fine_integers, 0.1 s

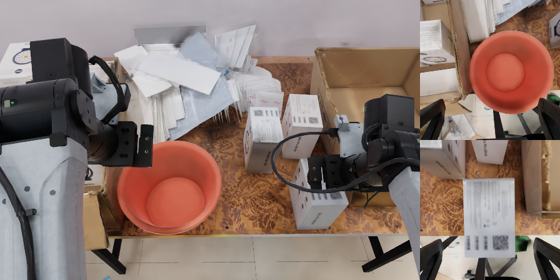R 274 -211 212, 40 0 -92, 1 -100 1, 98. L 275 209 315, 46 -2 -89, -3 -100 1, 98. Camera -9 51 720, 60 -1 -80, -1 -100 0
27354,-21051,21156,30716,110,6382,9820,27451,20863,31457,30400,-373,7390,9820

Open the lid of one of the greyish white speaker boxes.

27322,-21021,18906,30540,154,6212,9820,27452,20863,31459,30400,-374,7392,9820
